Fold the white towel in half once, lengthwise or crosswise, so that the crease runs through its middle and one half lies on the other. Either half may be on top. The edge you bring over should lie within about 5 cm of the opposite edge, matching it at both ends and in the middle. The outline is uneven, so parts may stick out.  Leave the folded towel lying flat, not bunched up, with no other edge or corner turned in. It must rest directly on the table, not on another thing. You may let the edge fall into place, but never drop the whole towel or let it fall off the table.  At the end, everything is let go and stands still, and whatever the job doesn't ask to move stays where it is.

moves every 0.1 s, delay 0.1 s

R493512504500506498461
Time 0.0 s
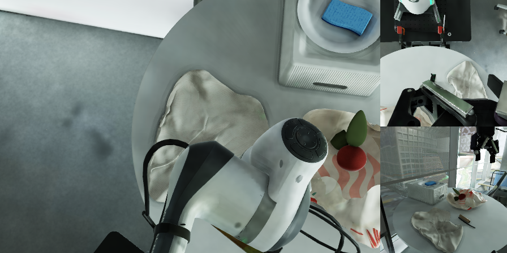C575 R514759281473595484421487561085e481688185

R485525509499513497461
R482529510499515496465
R477535512500518496476
R475536512500521495486
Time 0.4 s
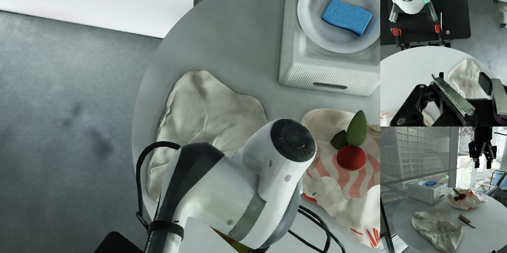C575 R511765283474595485427491567056e480688185

R477532510501520496500
R477533509501520495500
R476534509501522495500
R479529507501520495500
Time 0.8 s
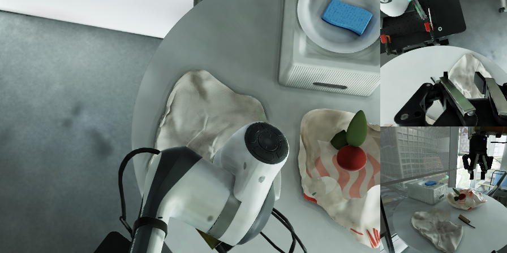C575 R505777287476596488440494580047e479688185

R478531507501521495500
R478533508501522495500
R480530507501520495500
R480533507501520495500
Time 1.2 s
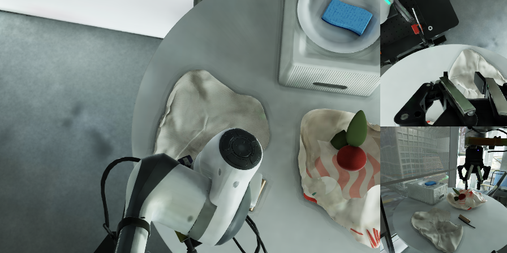C575 R499787290479597492455498589047e478688186

R480535509501522495500
R482532509501520496500
R482535509500520496500
R482538510500521496500
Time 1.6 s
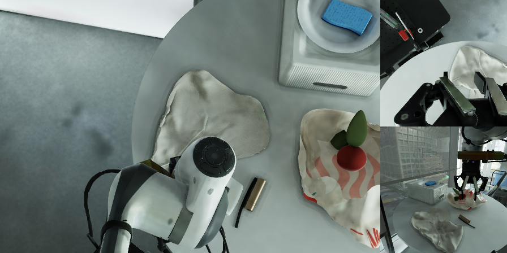C575 R494797292483599496472499596047e476688187

R483537510500520497500
R483540510500520497500
R483542511500521497500
R485540511500520497500
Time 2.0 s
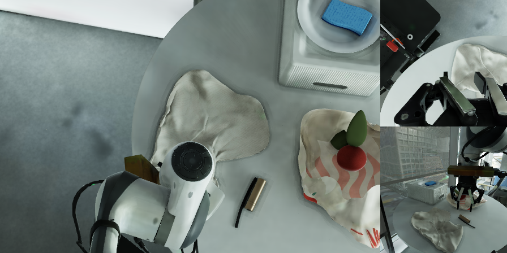C575 R488810295488599499493500600047e478688192

R486542510499520496500
R487544510499520495500
R489543510499519495500
R489545510499519496500
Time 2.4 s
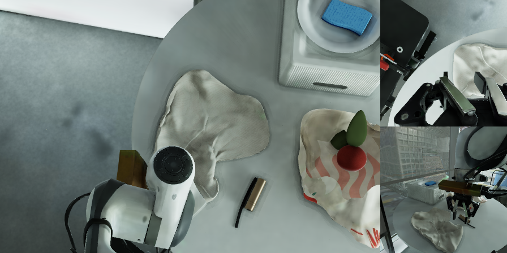C575 R483822297492600500512501599047e481688201

R489545510499519496500
R489543510499519496500
R491532508499514498500
R491527508500512499500
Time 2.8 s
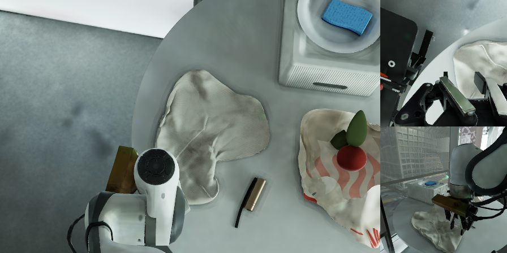C575 R480834298497600500528501596047e487690211

R493522509500511499500
R494519510501510498500
R495517510500509498500
R495515510500508499500
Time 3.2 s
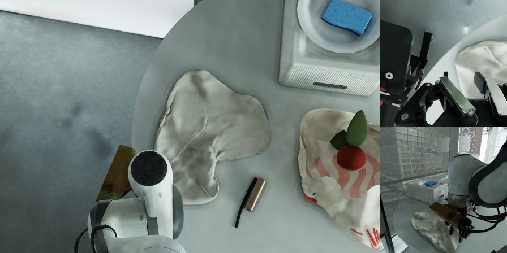C575 R479841299498600500537501593047e491692218

R495512509500507499500
R496511509501506499500
R496510509501505499500
R496510508501505499500
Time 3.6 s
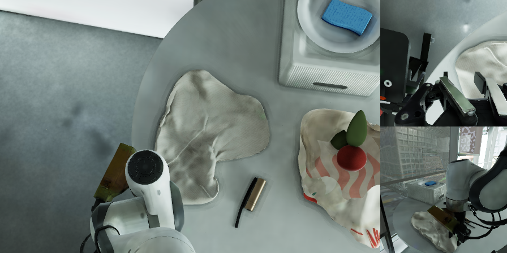C575 R478844300499600499542501591047e494694222

R497509508501505499500
R498506507501504499500
R499503507
R499501507
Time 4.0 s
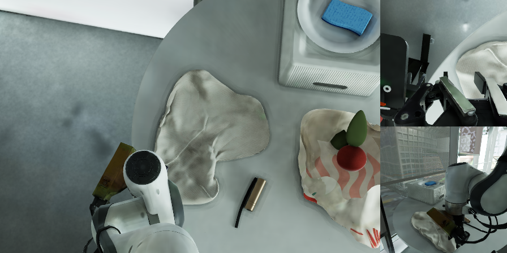C575 R477846300499600499544501590047e494695224

R500500507
R500500506
R500501505
R499501503
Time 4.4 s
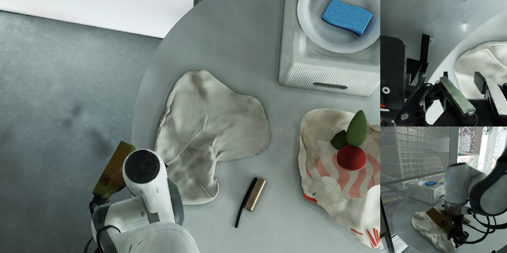C575 R477846301500600500545500589047e494695225

hold
hold
hold
hold
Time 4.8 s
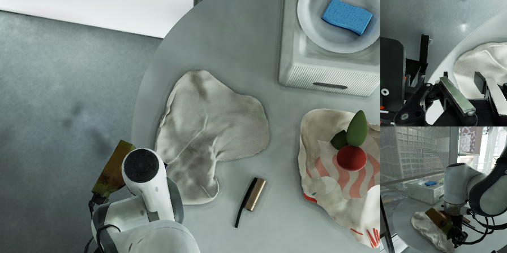C575 R477846302500600500546500589047e495696226

hold
R499510501
R498519503500499500500
R496525504
R495522503
R496520503
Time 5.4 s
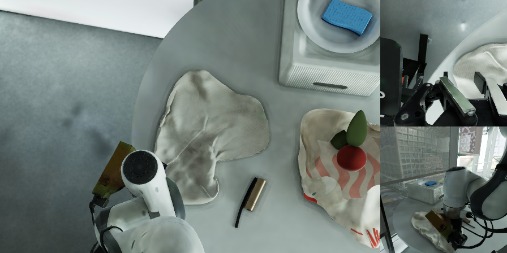C575 R476851302501600500545499589047e496698229

R498516503
R499514503
R499512502
R499510502
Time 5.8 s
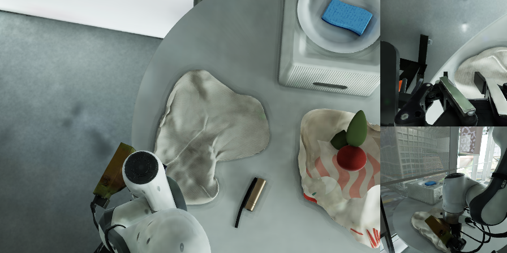C575 R476856302500600500545500589047e497701234

R499509502
R499509502
R499510501
R499508501500499500460
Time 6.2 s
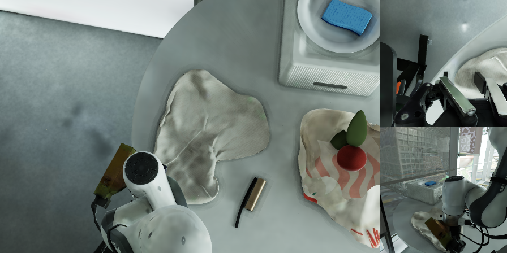C575 R476858303500600500545500589047e497702236

R498506500500499501460
R498505499499500501460
R498506496498500501467
R498507494498500501477
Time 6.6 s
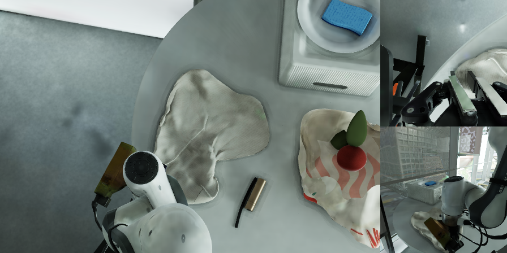C575 R476858304501600502545498589017e497702237

R498507494498500501483
R498507494498499501488
R498507493498499501491
R498507494498499501491
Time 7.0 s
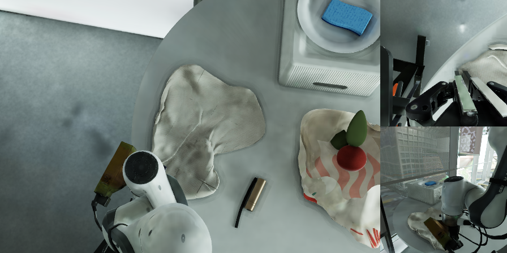C575 R476858304501600502545498589008e497702236

R498507494498499501491
R498507494
R498507493
R498507493
R498507493
R498507493
R498507493
R498507493
R498507494
R498507493
R498507493
R498507493
R498507493
R500483497
R502460501
R506438508
R513420514
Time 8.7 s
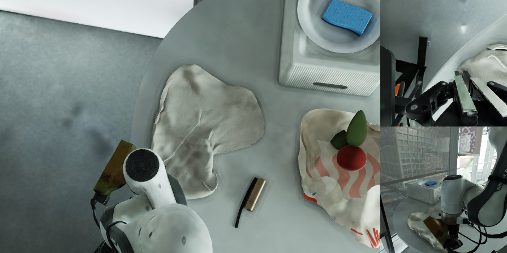C575 R475853306498600500546501589009e497700233

R521414520500497498491
R524415523500496498491
R528424529499495498491
R529432534499495500491
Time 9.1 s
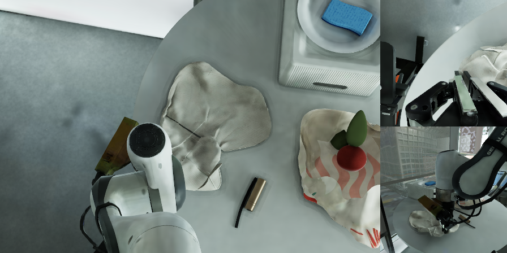C575 R482831315501600501544498590009e494694223

R527447535498496501491
R524459534497497503491
R521468533497497503491
R513479525497497504491
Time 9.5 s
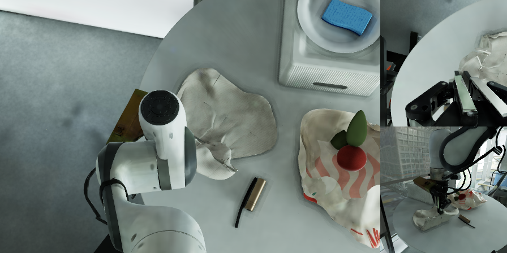C575 R490816326503600502543497590008e494694221

R514485528497496504491
R516487531496496504491
R521486536496496504491
R518488530496496503491
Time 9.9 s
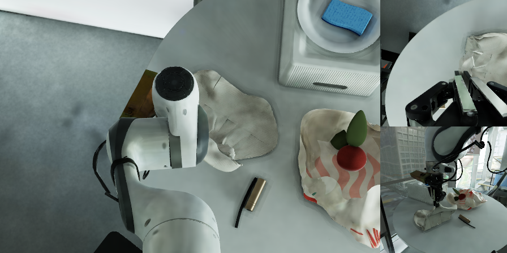C575 R495812335500600500543500590008e498696226

R519492533496496503491
R519495535496496503491
R522496540496496503491
R517497533496496503491
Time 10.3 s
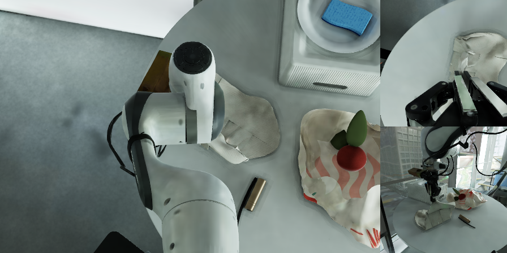C575 R502811344499600498543503590008e502702234

R517502535496496503491
R517507536495496503491
R519509540495496504491
R515507534496496504491
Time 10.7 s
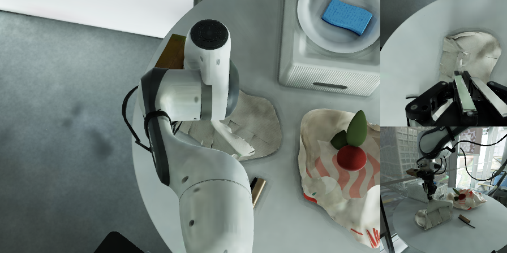C575 R508814353498600494542506590008e507710243

R515512534496497504491
R515515534496497504491
R517518536495496504491
R513514530496496504491
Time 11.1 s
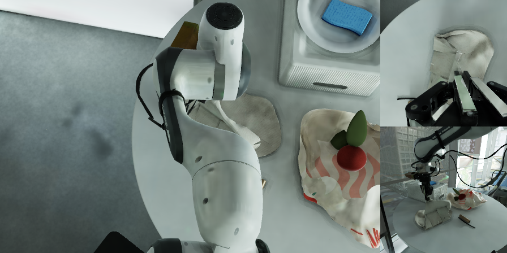C575 R512820361496599491542510590008e509720251

R513515530498496504491
R513516530499497503491
R512512527500497502491
R511508525500497502491
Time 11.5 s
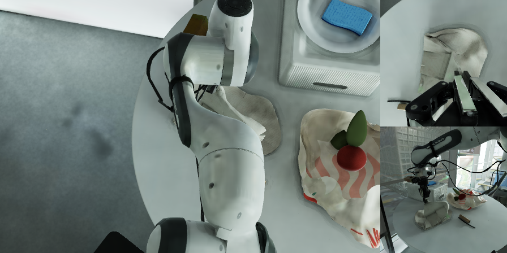C575 R517828369494599488542513590008e510734260

R511502524501496502538
R511500523501496501538
R512495523504497500537
R512488523506497498527
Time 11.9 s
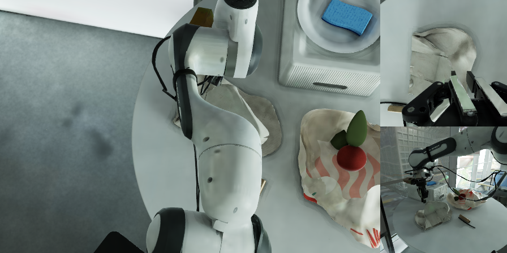C575 R520831375495599489542512590030e509742264

R510471519508497497517
R509456516509496497507
R503438504508497497500
R498424492506497498500
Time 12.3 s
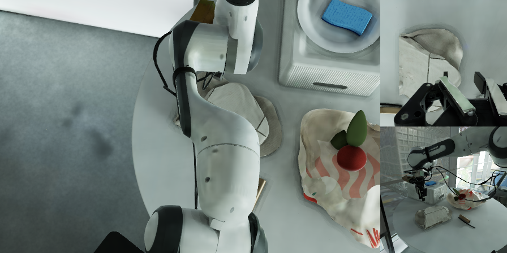C575 R522826381498600496542504591047e508743265

R496437486503497499500
R496457484
R497478483
R499491484498499502500
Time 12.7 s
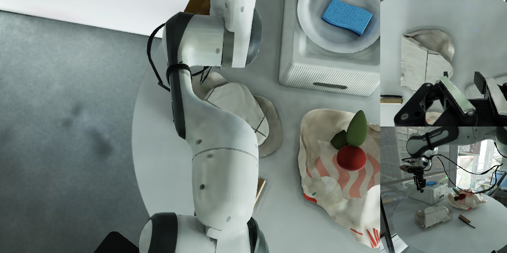C575 R521810381502600501540498592047e507735262

R500494487498499502500
R500492489
R499490491
R497491493
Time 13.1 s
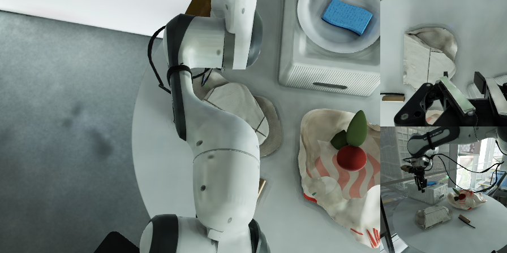C575 R522810379502600500541499591047e507732260

R496495495
R496499497
R498502499
R499503501
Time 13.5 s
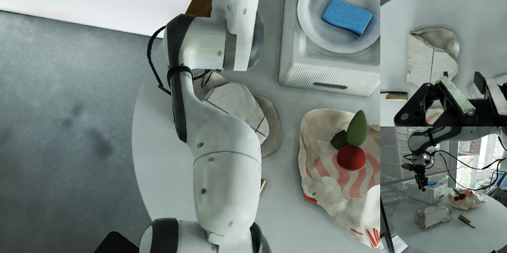C575 R521809377501600499540500592047e507730259

R500502502
R501501503
R501500503
R500500504
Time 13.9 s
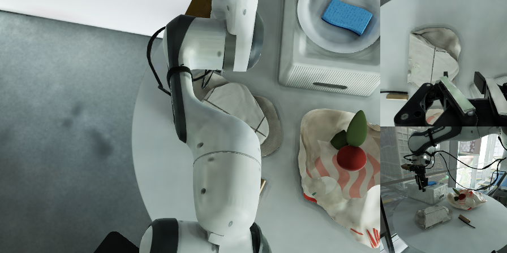C575 R521809377500600499539501592047e507730259

R500500504
R500500504
R500500504
R500500504
R500501503
R500501503
R499502502
R499502502
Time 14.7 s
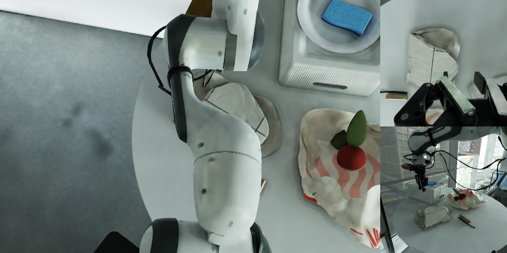C575 R521809377500600500540500592047e507730259

R499502502
hold
hold
hold
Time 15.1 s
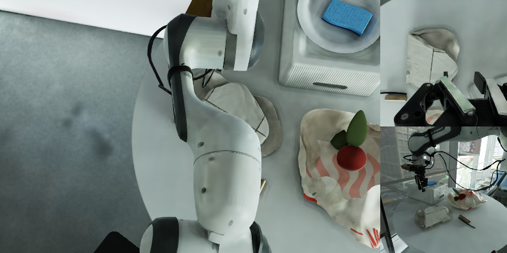C575 R521809378500600500539500592047e507731260

hold
hold
hold
R500499498
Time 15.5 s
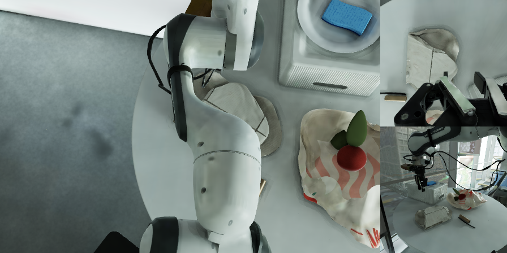C575 R521809378500600500539500592047e507731260

R500499498
R500499498
R500499498
R500500498
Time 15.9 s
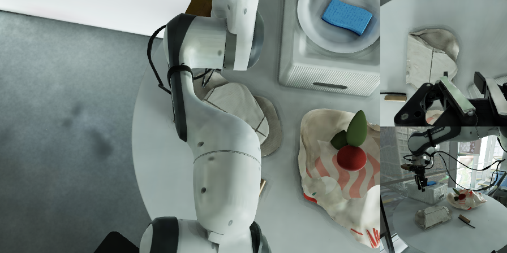C575 R521809378500600500539500592047e507731260

R500500498
hold
hold
hold
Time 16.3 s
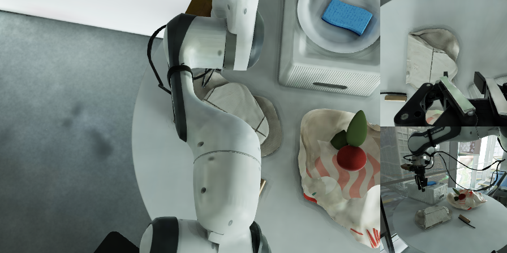C575 R521809378500600500539500592047e507731260

done
